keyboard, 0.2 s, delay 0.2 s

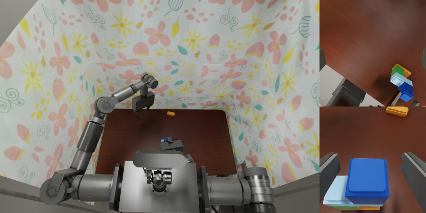R 41 1242 536, -15 56 81, 98 -1 18, 50. L -139 1115 665, -13 95 -27, 75 27 60, 80. Camera 1358, -1 84 54, 100 2 0

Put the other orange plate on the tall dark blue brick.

R> d4 f7 w50 k1 e5 z6
